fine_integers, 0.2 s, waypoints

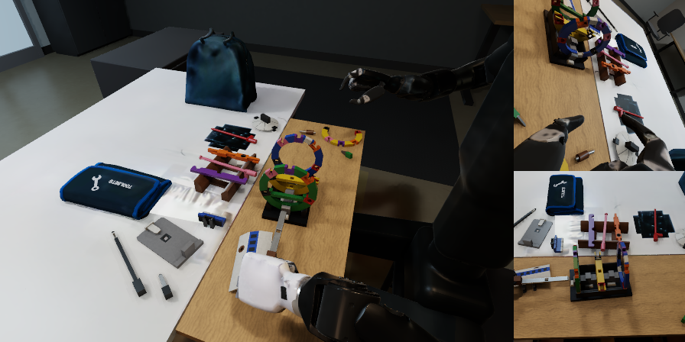R 361 -260 180, 58 67 -45, 71 -16 68, 39, tips 9 87 177, 9 147 190, -6 89 119, -24 94 123, -44 99 121. L 416 276 60, 8 -68 -73, 99 11 1, 17, tips -13 104 175, -12 146 178, 3 103 116, 23 104 115, 41 111 118. Camera 312 608 570, 28 -72 -63, -93 -36 0
36131,-26012,18012,17366,20314,16410,3940,877,8745,17709,887,14661,19012,-581,8915,11870,-2409,9408,12337,-4384,9858,12141,41572,27564,6016,16627,18582,-6547,1684,-1331,10382,17507,-1215,14586,17782,340,10345,11617,2256,10382,11527,4063,11145,11776

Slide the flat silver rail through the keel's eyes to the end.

36132,-26010,17995,17356,20331,16417,4430,881,8830,17691,889,14615,19007,-581,8916,11867,-2408,9410,12327,-4384,9858,12139,41638,26429,6176,16540,18360,-6707,0,-1332,10368,17510,-1215,14582,17781,340,10345,11617,2256,10382,11526,4063,11145,11775
